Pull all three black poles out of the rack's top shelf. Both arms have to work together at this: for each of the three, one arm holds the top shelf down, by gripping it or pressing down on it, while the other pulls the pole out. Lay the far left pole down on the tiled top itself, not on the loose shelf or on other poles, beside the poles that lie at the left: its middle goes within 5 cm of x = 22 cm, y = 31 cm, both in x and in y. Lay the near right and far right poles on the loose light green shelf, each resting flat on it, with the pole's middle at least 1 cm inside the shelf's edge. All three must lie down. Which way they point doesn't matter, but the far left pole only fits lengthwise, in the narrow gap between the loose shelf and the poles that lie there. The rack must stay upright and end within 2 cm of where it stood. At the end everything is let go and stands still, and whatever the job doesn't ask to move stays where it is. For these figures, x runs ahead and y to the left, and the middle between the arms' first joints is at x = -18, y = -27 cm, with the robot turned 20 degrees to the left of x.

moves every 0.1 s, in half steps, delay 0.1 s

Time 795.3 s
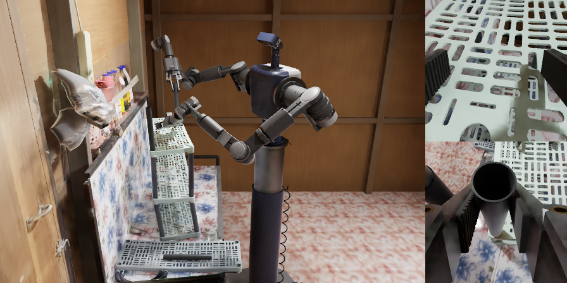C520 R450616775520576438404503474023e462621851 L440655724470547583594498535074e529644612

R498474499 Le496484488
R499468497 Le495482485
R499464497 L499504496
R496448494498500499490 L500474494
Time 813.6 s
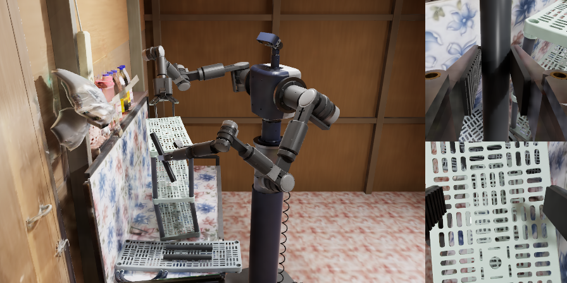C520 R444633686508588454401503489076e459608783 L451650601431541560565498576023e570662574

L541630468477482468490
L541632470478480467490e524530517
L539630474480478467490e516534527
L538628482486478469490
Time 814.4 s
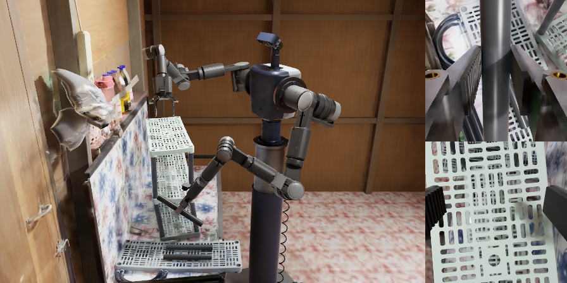C520 R444632686508588454401503489076e459607783 L467705588449584520534498594023e580673580

L539630493493474468490
L538630495492472469490
L536622494491474471490
L534612495493478472490
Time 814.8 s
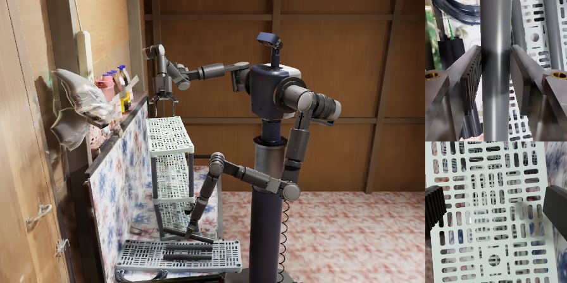C520 R444632686508588454401503489076e459607783 L475732584467594506513498599023e578679588

L527590495495482479490
L520570497495486483490
L511538500497494490490
L503510503
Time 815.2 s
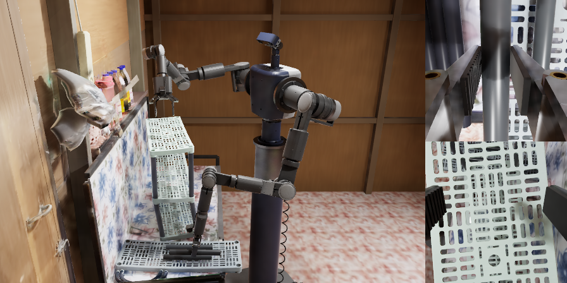C520 R444632686508588454401503489076e459607783 L481751583482598499500502600023e576680593

hold
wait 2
L501522485501498498490
L500544470
L501554468499500496490
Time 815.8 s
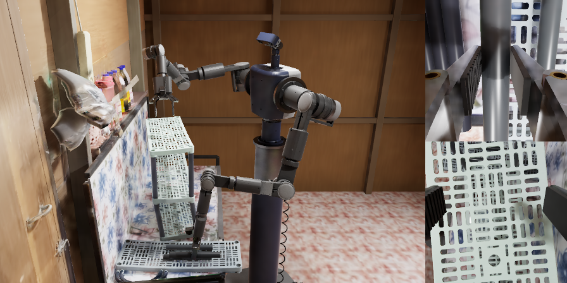C520 R444632686508588454401503489076e459607783 L480754582482598498500502600023e575680593

L502558471
L504552482
L504544495
L502536501
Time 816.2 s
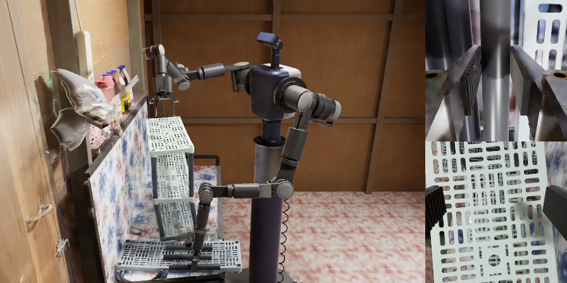C520 R444632686508588454401503489076e459607783 L481765577484599498501502600023e574679593

L502532501
L502526501
L501520503
L499510502
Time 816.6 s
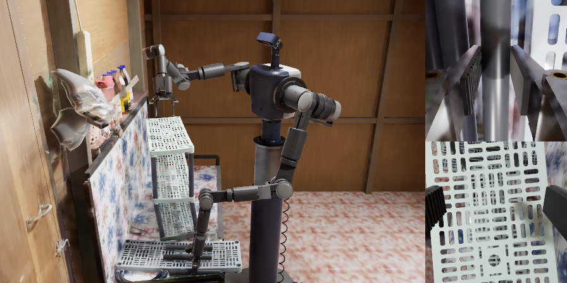C520 R444632686508588454401503489076e459607783 L481771576484599498500502600023e573679594

hold
hold
hold
L500500500500500500514
L500500500500500500508
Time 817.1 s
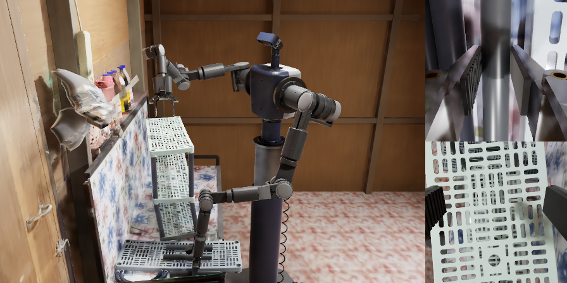C520 R444632686508588454401503489076e459607783 L481772577484599498500502600023e573679594

L500500500500500500507
hold
hold
hold
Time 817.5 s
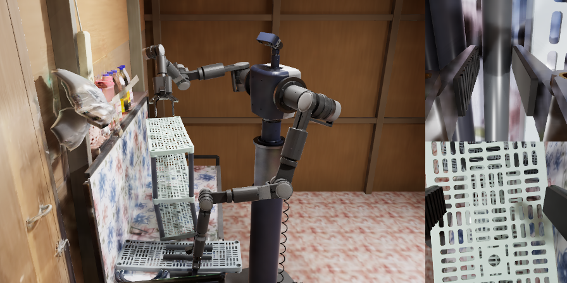C520 R444632686508588454401503489076e459607783 L481772577484599498500502600029e573679594

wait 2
L500478500
L500456500
L498442499
L498436499
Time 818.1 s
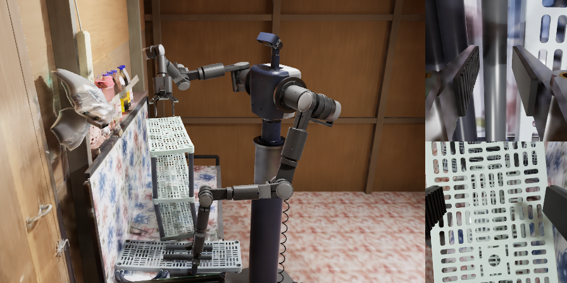C520 R444632686508588454401503489076e459607783 L481767577485599498501502600029e573679593

L497420501
L496408505
L494406506
L496410505
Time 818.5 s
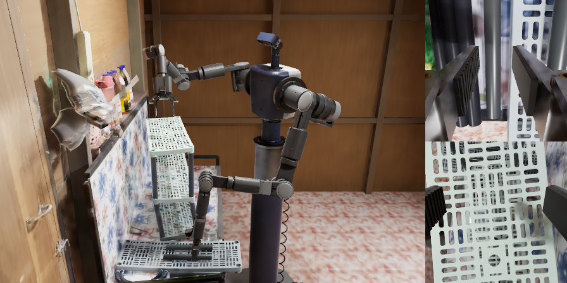C520 R444632686508588454401503489076e459607783 L481750578485599498501502600029e573678591

L496428505
L494440504e483492505
L496468501e487496506
L495492502
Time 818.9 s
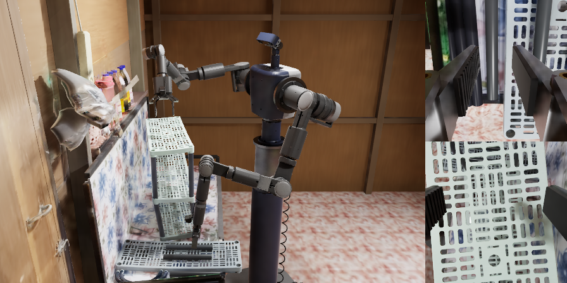C520 R444632686508588454401503489076e459607783 L481735579485599498501502600029e571676590

hold
hold
hold
hold
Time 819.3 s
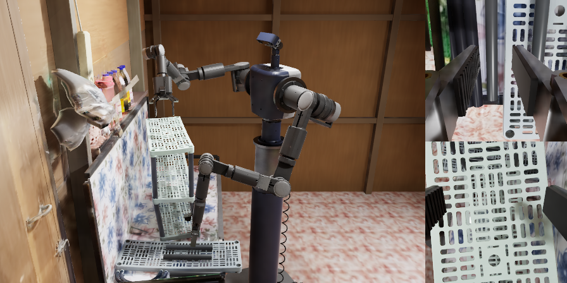C520 R444632686508588454401503489076e459607783 L480734579484599498501502600029e570676590

hold
hold
hold
hold
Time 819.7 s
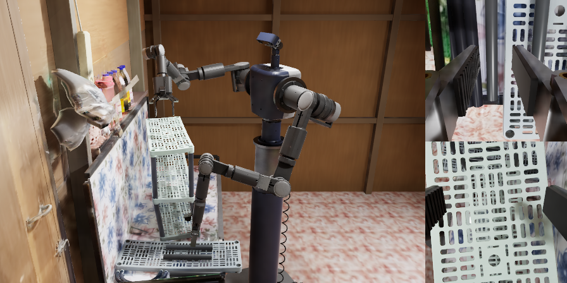C520 R444632686508588454401503489076e459607783 L480734579484599498501502600029e570676590

hold
hold
hold
hold
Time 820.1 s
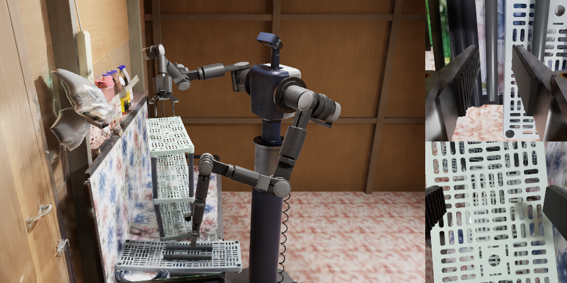C520 R444632686508588454401503489076e459607783 L480734579484599498501502600029e570676590

done
